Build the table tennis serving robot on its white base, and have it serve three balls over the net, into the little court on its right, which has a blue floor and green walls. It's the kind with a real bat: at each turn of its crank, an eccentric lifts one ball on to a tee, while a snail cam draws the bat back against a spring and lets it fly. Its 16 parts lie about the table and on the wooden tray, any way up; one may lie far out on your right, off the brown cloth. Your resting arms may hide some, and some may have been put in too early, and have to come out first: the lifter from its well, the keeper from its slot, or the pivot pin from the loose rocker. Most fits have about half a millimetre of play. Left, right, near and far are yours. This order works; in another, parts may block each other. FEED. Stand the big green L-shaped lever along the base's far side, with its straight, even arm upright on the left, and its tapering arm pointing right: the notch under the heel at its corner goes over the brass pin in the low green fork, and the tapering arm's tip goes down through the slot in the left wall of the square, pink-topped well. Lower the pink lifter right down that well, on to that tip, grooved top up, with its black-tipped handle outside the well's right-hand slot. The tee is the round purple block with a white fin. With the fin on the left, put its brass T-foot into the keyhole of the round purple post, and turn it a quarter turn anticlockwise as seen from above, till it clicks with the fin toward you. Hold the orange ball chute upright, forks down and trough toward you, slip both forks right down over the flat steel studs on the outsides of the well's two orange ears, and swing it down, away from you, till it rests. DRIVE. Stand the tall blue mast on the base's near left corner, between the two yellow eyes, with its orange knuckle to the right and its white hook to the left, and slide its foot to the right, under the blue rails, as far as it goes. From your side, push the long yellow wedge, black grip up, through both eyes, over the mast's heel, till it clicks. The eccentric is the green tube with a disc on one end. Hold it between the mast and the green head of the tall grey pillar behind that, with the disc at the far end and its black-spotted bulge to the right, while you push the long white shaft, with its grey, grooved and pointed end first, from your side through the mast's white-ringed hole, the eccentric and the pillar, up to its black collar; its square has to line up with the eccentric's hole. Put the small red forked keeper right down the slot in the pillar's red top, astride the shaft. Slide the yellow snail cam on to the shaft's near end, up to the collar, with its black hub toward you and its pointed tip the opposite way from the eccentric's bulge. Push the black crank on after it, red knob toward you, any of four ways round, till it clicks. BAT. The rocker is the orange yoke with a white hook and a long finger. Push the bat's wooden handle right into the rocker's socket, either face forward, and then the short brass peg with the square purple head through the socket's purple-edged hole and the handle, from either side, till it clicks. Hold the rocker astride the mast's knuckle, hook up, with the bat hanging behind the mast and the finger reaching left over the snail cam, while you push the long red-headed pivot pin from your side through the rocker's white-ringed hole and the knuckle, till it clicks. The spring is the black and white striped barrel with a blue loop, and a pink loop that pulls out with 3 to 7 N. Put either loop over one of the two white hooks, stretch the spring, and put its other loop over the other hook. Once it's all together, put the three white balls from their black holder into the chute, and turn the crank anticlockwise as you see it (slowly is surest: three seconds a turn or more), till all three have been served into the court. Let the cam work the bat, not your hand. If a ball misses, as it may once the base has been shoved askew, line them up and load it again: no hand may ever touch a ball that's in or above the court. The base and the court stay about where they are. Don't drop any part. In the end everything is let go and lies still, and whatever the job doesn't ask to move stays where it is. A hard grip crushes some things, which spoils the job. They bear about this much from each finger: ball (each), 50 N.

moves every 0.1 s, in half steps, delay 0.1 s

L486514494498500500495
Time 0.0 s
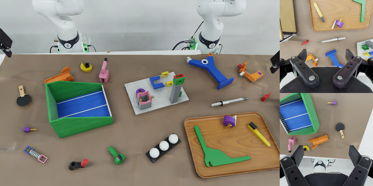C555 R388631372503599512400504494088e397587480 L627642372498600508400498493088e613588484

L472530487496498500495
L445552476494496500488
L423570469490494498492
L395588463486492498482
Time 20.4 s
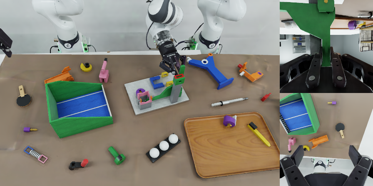C555 R388631372503599512400504494088e397587480 L550689402535527410593498536019e598585506

L496518488496506500490
L498524488
L498530488
L498532488
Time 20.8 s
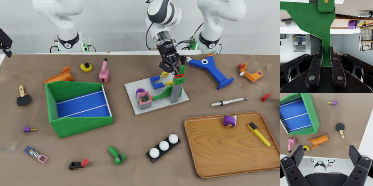C555 R388631372503599512400504494088e397587480 L550689402535526410593499536019e597585505

L498538490
L498544490
L498546490502506502490
L498550492504506502490
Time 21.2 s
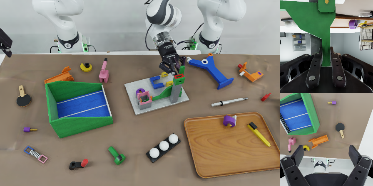C555 R388631372503599512400504494088e397587480 L550690402535524409593499535019e596585504

L500500500500500500490
L500500500
hold
hold
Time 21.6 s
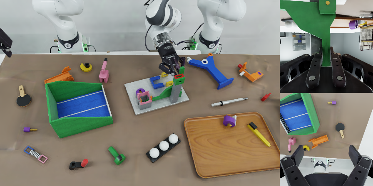C555 R388631372503599512400504494088e397587480 L549690402535524409593499536019e595586503

hold
hold
hold
hold
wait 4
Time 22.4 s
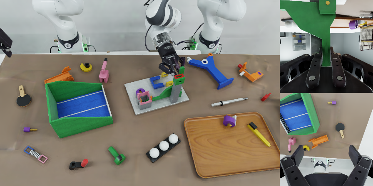C555 R388631372503599512400504494088e397587480 L549690402535524409593499536019e595586503

hold
L500498500500500500514
L500498500500500500513
L500498500500500500513
L502500500500500500506
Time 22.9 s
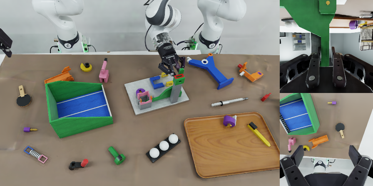C555 R388631372503599512400504494088e397587480 L549690402535524409593499536029e595586503

hold
L504500500
L504500500
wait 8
R514514508 L495494520
R525526517 L487490538
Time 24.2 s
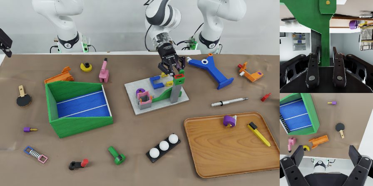C555 R388631372503599512400504494088e398587480 L550690402535524410593499536032e595586504

R549546534502502500495 L474478565
R568560548502504500495 L465468587
R594576567502508502491 L497444586
R609586584500510502495 L534428575494504498500
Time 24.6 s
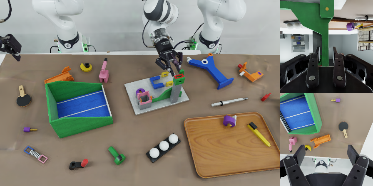C555 R396640375503599515400504494083e399586483 L546689412536526410593499537032e598585509

R621594596500510502491 L568418552492490508500
R625598602500510502495 L587416537491476518500
R625598604502512500492 L585424527489458532500
R625600604502512498495 L581432519489444540500
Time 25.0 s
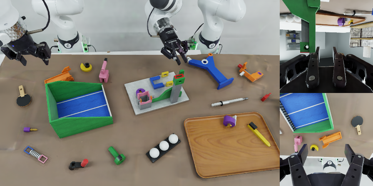C555 R415654387501598518400502498074e401584493 L557678419545526414588506547032e606585522

R623600600502514498491 L574442512487434546500
R621602598502514498495 L566450508484430550500
R619604596502514500494 L560456502482428549500
R615606594502514500500 L558458500482426549500
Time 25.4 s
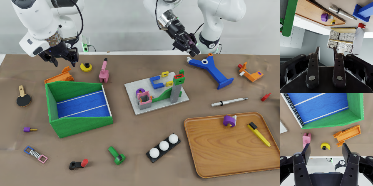C555 R434670400502598522400501502065e402584499 L569670422565534432563527573032e610586527

R609610592502514500500 L558458500480426549500
R603614589502514498500 L556458500480424549500
R585616583502514498500 L556458500480424549500
R572616574502514498500 L556458502478424549500
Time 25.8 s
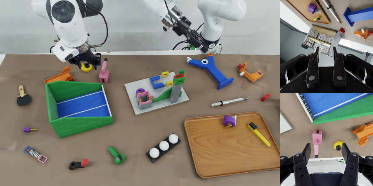C555 R451687413502597525400500507064e404584501 L579664423577547456522545587032e610586526

R552610558502512500500 L556456502478424549500
R539606545504510498500 L558456504476424549500
R525592533502508498500 L558456504476424547500
R519582523502506498500 L558458504476424547500
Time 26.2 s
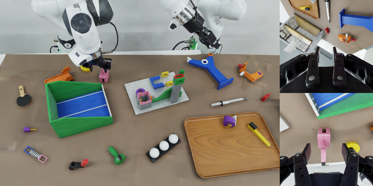C555 R456703421502597526401499511064e406584499 L588658423574564480476553581032e610586527

R514552514500506498500 L558460504478424547500
R514528508 L556460504478424547500
R514510504 L556462506478424547500
R516502503 L556462506478424547500
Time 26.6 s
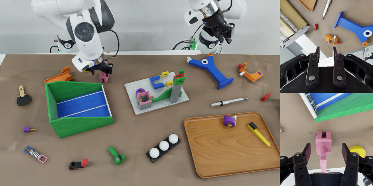C555 R456710422501596527401498511064e407584496 L596652424558581498435548559032e612587530

R516502503 L556462506480424549500
R512502502 L556464506480424549500
R506502502 L554466506480428547500
L550468504480432547500
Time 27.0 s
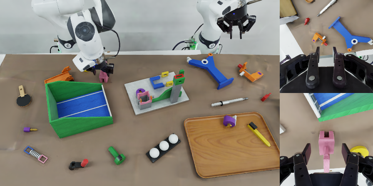C555 R458710422503597526401500513064e407584496 L604646424533594506408530526032e614589535

L542474501483438543500
L536478499485444540500
L530484499487452532500
L524490499489460528500
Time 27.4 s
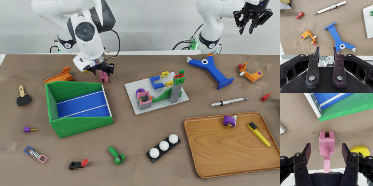C555 R458710423503597526401500513064e407584496 L611641425509600502400509498032e615591541

L514498498493472518500
L508504498498480508500
L502510500502488502500
L498514498502490500500
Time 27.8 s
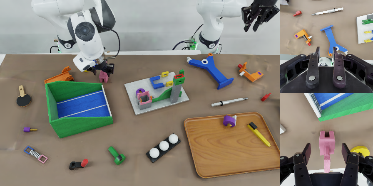C555 R458710423503597526401500513064e407584496 L612639425501600499401501489032e615592543

L500514498502492500500
L500514498502492500500
L500514498502494500500
L500510498
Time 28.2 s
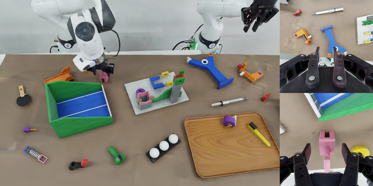C555 R458710423503597526401500513064e407584496 L612640425501600499401501486032e615592543

L500504498
hold
hold
hold
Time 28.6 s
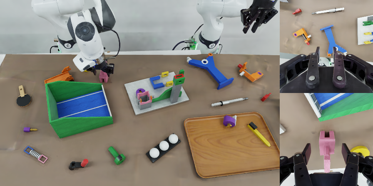C555 R458710422503597526401500513064e407584496 L612641425501600500401501485032e615592543

R500514504
R500528508
R500544514
R501556518
R505558518
R507556516
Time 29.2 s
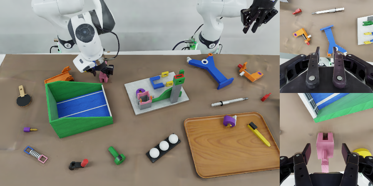C555 R457715424503597525401500514064e407584496 L612641425501600500401501485032e615592543

R510546512
R510538508
R510526504
R510516502
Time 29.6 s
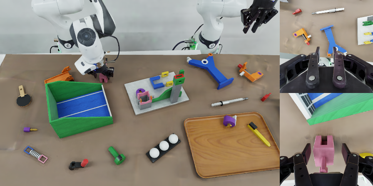C555 R457721426503597525401500514064e408585493 L612641425501600500401501485032e615592543

R510512502
R510510500
R510510500
R510510502
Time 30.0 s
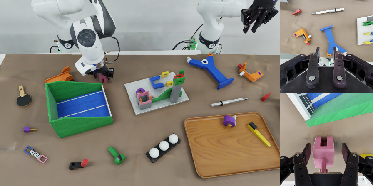C555 R457721426503597525401500514064e408585492 L612641425501600500401501485032e615592543

R508508500
R506506500
R504502498502498498460
R504500496502500498460
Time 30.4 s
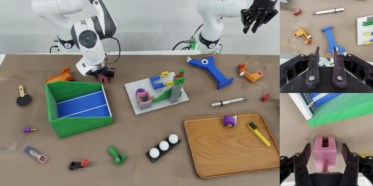C555 R458722427503597526401500513064e409585491 L612641424501600500401501485032e615592543

R504496496500498498460
R502496496500498498460
R500498498500498500462
R500498498500498500462
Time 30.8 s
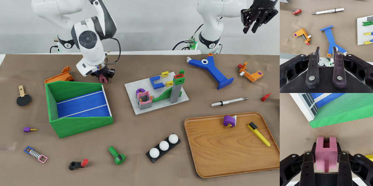C555 R458722426504597526401500514039e409585491 L612641424501600500401501485032e615592543

R500498498500498500462
hold
hold
hold
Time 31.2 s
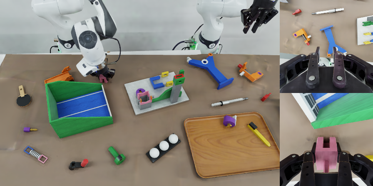C555 R459722426504597526401500513039e409585491 L612641424501600500401501485032e615592543

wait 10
R498478500 L482500495500506502500
R500458500 L460498493498514504500
R500422498500502498490 L428496486496528510500
R496390498 L403496479491538516500
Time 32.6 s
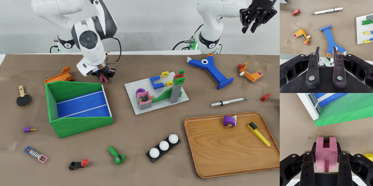C555 R459719426503596528401500512039e408585492 L609641424499600500400499491032e617592542

R506368494507526484490 L377496470487552522500
R518358493513548472490 L363498465483562525500
R535372485521564463490 L355500465481568529500
R545390477527572461490 L351502465479572531500
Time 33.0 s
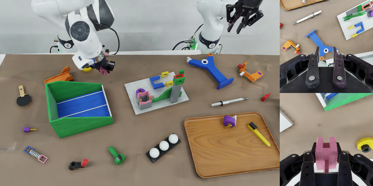C555 R463701424519593533404510528039e405584498 L589639421487599495403488522032e621592540

R557410470533576459490 L353504465475574533500
R567422466539576459490 L355506465473574533500
R573428462541576457490 L355506467471574533500
R577434457545574457490 L353506467469572533500
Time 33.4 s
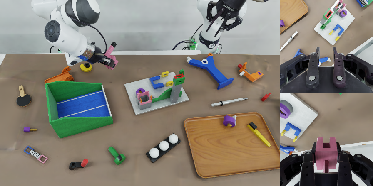C555 R473687420552578535425522563039e403584499 L567638416468594491422479560032e625591535

R582440451547572458490 L347504467467572535500
R584442449549570458490 L341504465465570535500
R582446447549564458490 L337504463463566535500
R580448449547560460490 L333504461461562533500
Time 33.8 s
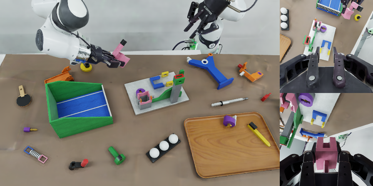C555 R487677413580554527457520588039e403584497 L543637412448585491455482587032e628589527

R572452454543552465490 L341504463463552529500
R567456460539548469490 L349500463467544525500
R557462466533540475490 L369496464473532519500
R549468470529534481490 L383494462477526517500
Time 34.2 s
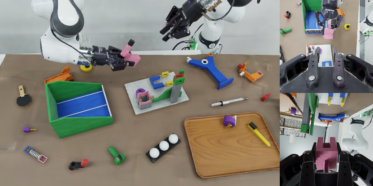C555 R499667406594532515481508598039e404584494 L519637409435575493482493598032e625586516

R529486481520524491490 L403494463482518513500
R512500488514516498490 L417496465486514512500
R502508490510512502490 L447496472490506508500
R498510492508510502490 L471498479494502506500
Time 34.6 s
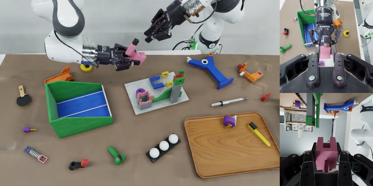C555 R503664405596526512487504599039e404584493 L507637407431572494491500600032e620585510

R498510492508510502490 L487498484
R498512492508510502490 L494496486
R498512496506508502490 L494498488
R500510500504504502490 L494498490
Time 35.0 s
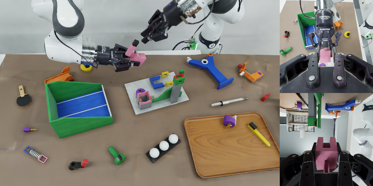C555 R503665404596526509491501600039e404584493 L505636406430571493491501600032e618585508

R500506504 L494500492
L496504494
L498504496
L498504498
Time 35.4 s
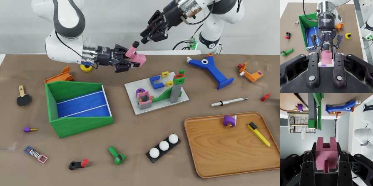C555 R503666404596527508491500600039e405584493 L505636404429570492491501600032e618585508

hold
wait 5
L492510500
L482522499
L470534499
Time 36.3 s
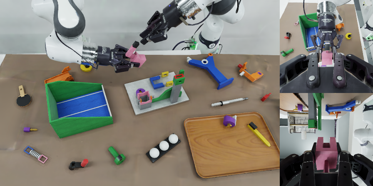C555 R503666404596527508491500600039e405584493 L504637404429570492491501600032e617585507

L464546499502498498500
L464548499
L466544499
L474534499
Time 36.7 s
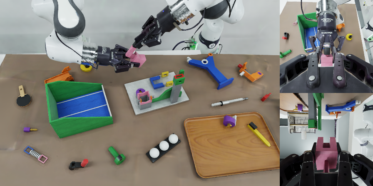C555 R503666404596527508491500600039e405584493 L499643404429570493490500600032e614584505

L480526499
L488514500
L494506502
hold
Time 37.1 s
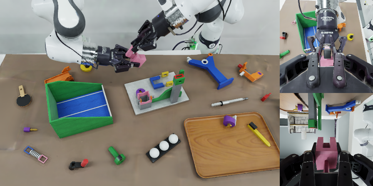C555 R503666404596527508491500600039e405584494 L496646403429570493490500599032e612584503

hold
hold
hold
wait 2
L502500500500500498468
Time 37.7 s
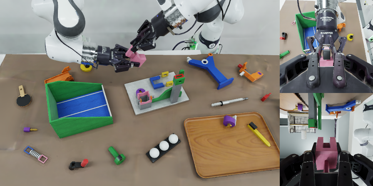C555 R503665404596527508491500600039e404584494 L496646404429570493490501600032e611584503

L504500498500500498468
L504500498500500498470
L504500498500500500484
L504500498500500500484
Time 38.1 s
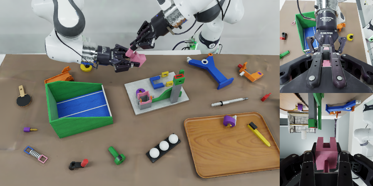C555 R503665404596527508491500600039e404584494 L496646404429570492490501600015e611584503

L504500498500500500484
L504500498
L504500498
L504500498
L504500498
L504500498
L504500498
L504500498
L504500498
L504500498
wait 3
R498500500500500500515
R498500500500500500515
R498500500500500500515
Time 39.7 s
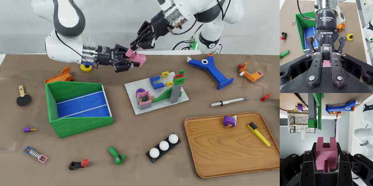C555 R503665404596527508491500600043e404584494 L496646404429571493490501600015e611584503

R498500500500500500511
L494500508
L490498510
L492498510
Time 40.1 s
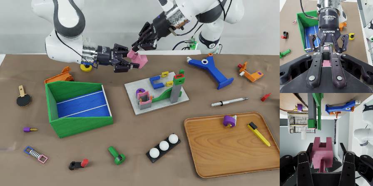C555 R503666404596527508491500600054e404584494 L497646403430571492490501599015e611584503

L492498510
L492498508
L494498506
L498498502
R480494497 L498498502
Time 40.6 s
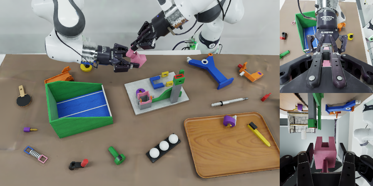C555 R503665404596527508491500600054e404584494 L496646404429571493491501600015e611584503

R462488495
R428478494
R400474497500498504500
R368466502499498518500 L500514488502496494490
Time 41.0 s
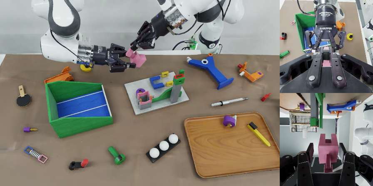C555 R497664402596526507492501600054e403584496 L496646404429571493491501600015e611584503

R348460507499498532500 L501528478502494490490
R335454519498498548500 L503554456505488476490
R329448526496500556500 L504576434507484464490
R327446530496500564500 L503596410510476450490
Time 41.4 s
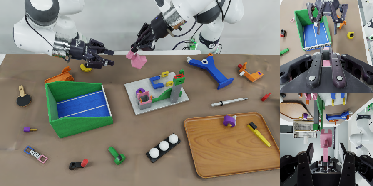C555 R471658403589545508491501600054e399584508 L497651402435575492488500599015e608585501

R327448532496502568500 L499606394512472440490
R327450530496502570500 L497614396514472436490
R325452528496502572500 L495618400514474438490
R329456526498502568500 L497614420510478450490
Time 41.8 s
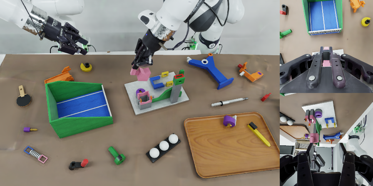C555 R448651408571570506491502600054e398587522 L498664393456589490476499597015e598587493

R335456525498502564500 L500608438507482460490
R349460519500502554500 L503590458503488474490
R363464516500502548500 L509572472503492484490
R384468510501502538500 L513542480500496490490
